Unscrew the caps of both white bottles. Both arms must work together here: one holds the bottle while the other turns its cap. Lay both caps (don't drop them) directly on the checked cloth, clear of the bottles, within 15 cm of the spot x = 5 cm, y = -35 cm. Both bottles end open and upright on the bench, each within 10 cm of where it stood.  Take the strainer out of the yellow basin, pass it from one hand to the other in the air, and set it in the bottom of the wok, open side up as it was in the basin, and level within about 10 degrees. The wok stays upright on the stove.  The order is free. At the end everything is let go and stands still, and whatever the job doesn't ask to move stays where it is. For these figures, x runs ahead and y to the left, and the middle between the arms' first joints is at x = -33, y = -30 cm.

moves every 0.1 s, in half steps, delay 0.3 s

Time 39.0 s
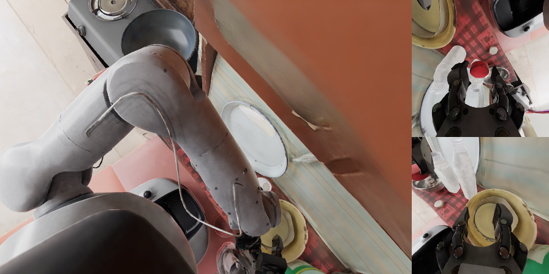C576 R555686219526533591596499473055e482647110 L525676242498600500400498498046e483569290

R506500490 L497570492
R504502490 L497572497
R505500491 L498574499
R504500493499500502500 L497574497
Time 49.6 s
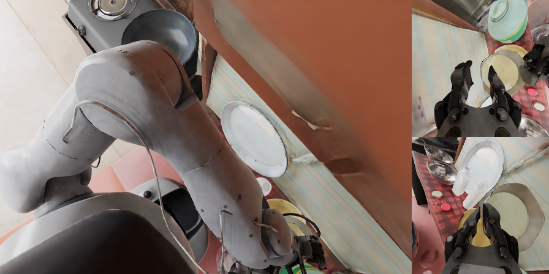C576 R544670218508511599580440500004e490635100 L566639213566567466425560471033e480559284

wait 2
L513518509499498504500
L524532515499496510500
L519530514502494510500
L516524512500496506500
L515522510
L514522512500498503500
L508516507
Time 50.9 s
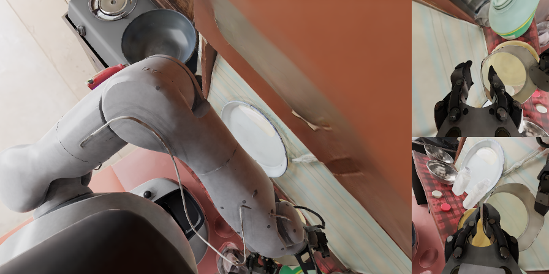C576 R544670218508511599580440500004e490635100 L573648218564571469423556469033e484564284

L506508505
L505510504
L503508503
L502504501502502501467e502512510
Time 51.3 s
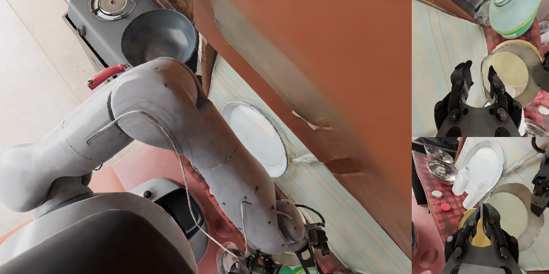C576 R544670218508511599580440500004e490635100 L574650219564570468423555468033e485567285

L499502502502502501467e501510508
L500498500499500502481
hold
hold
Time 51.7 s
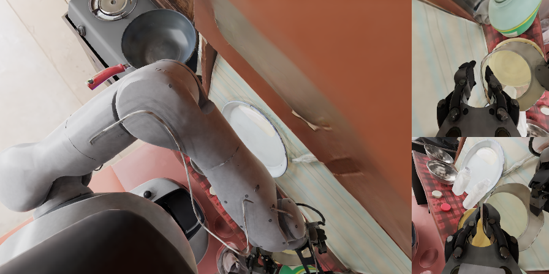C576 R543670218508511599580439501004e490635100 L575651219563571469423556470003e485568285

hold
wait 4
R501500498500500500537
R501500498500500500537
R500500500498500499527
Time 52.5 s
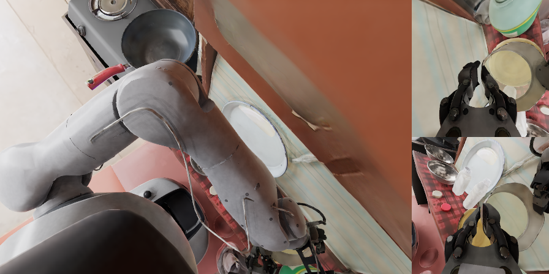C576 R543670218508511599580440501004e490635100 L574651219563571468422555469003e485569286

R499502502500500500508
R497502500
hold
hold
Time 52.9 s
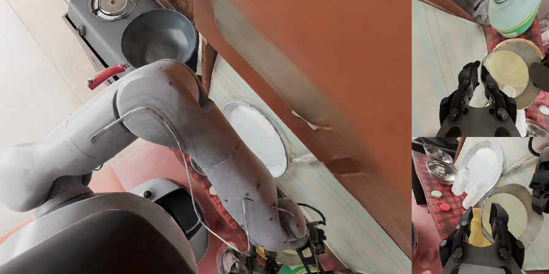C576 R544670218508511599580439500039e490635100 L574651219562571468422555469002e485569286

R484484494508496497500
R468468488515494495500
R462466486517494493500
R462466486517494493500
R462466486517494493500 L504476501
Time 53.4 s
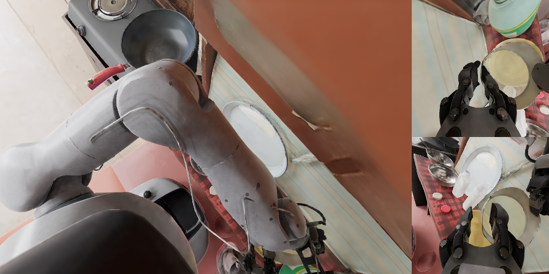C576 R541666217506505600578438499039e488634100 L574651219563571468422555469002e485569286

R462464486517492493500 L510454501
R462464486518492494500 L512434505497496497498e485480511
R463466484518494494500 L505432510497492497498e480476514
R462466486517494493500 L493434515496490499498
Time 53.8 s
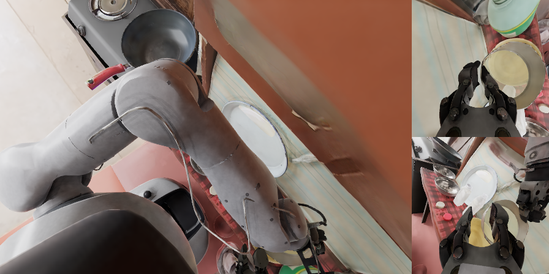C576 R532659214500492600575434495039e484630099 L575647219562572468422554470002e484567286

R461464484517494493500 L483432517494488498498
R477480490510496498500 L486446517494490498498
R494496498 L488464511496494499498
L491476511496494499498e481470494
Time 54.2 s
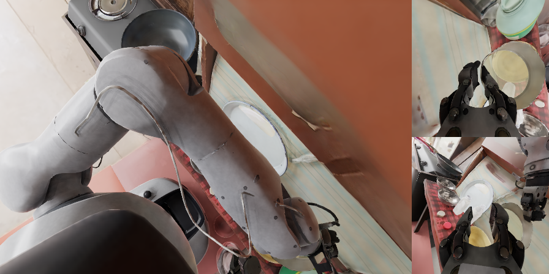C576 R524651211494479597571431489039e481628099 L574634222565570471425554462002e480562289

L493480508e481468489
L496484510501496498498
L496488507
L496488507498496499498
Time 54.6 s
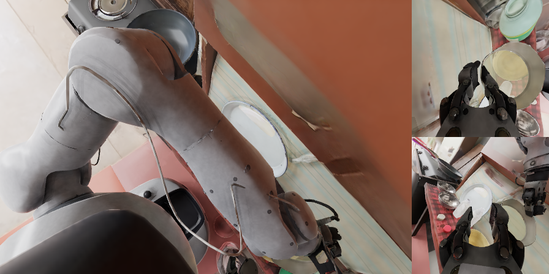C576 R524650211494478597571431489039e480627099 L571629223567569471427553458002e476558290

L496488505
L495488503497496500498e488480490
L496488505e488478487
L500492506
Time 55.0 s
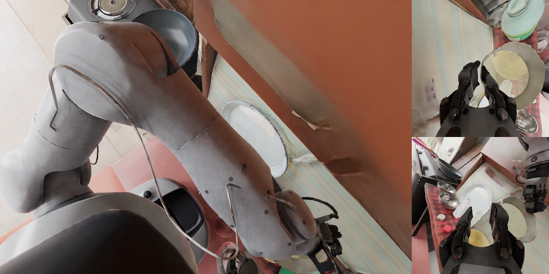C576 R524650211494478597572431489039e480627099 L570627224567568472428554457002e474555290

hold
hold
hold
L483502525
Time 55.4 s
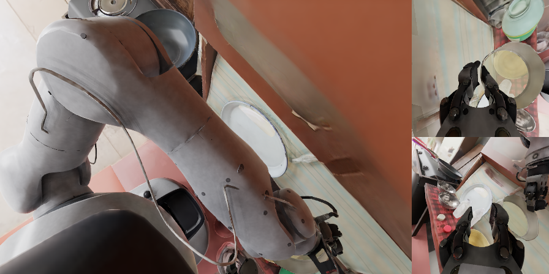C576 R524650211494478597572431489039e480627099 L570625225568568472428553455002e472552290

L467504551500496500498
L462502562498494499498
L463502558
L462504562497496500498
L463504561497494500498
